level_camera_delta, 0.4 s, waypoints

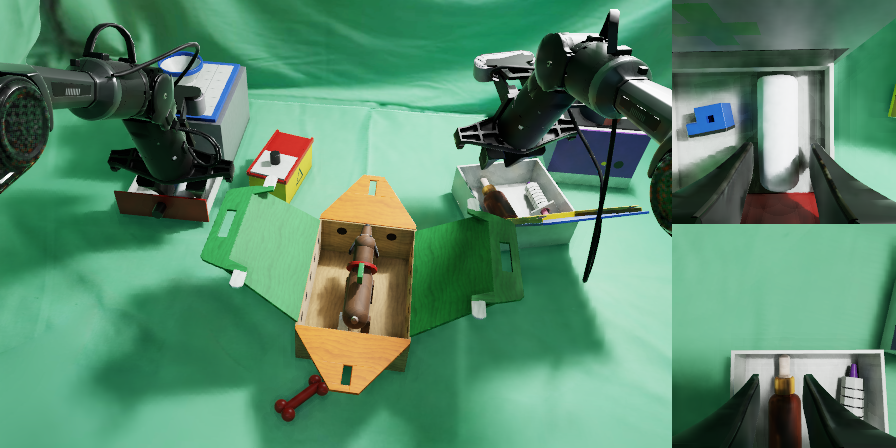R 242 492 660, -8 90 42, 98 0 18, 28. L -192 543 630, 4 94 34, 99 -1 -11, 39. Camera 575, 2 69 72, 100 -4 0

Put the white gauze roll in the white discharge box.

R500500500500500500499 L500500500501499500495
